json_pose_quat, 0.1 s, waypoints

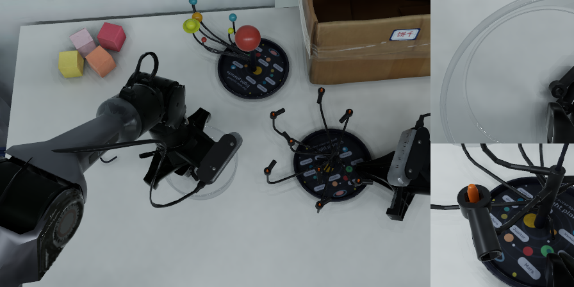R 355 -159 16, 31 79 -52, 93 -36 0, 0. L 366 124 15, -3 -3 -100, -82 57 1, 9. Camera 20 -23 884, 40 11 -91, 2 -99 -11
{"right": {"position": [0.355, -0.159, 0.016], "rotation": [0.277, -0.721, -0.492, -0.402], "gripper": 0.000}, "left": {"position": [0.366, 0.124, 0.015], "rotation": [0.021, 0.464, -0.885, 0.004], "gripper": 0.009}}

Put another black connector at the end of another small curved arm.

{"right": {"position": [0.352, -0.161, 0.011], "rotation": [0.272, -0.727, -0.493, -0.394]}, "left": {"position": [0.367, 0.126, 0.032], "rotation": [0.015, 0.465, -0.885, 0.004], "gripper": 0.000}}
